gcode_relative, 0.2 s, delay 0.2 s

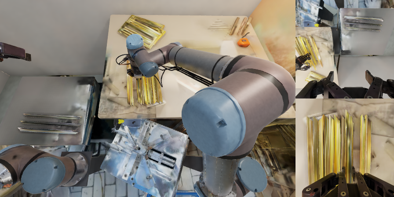R 532 57 51, 4 0 -100, -8 100 -1, 21. L 369 447 423, 46 0 -89, -1 100 0, 88. Camera 72 9 764, 40 -2 -92, -1 -100 1

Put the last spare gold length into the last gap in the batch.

T1 G91 G1 X-0.5 Y6.4 Z-0.9 A0.0 B0.0 C0.0 S0.4
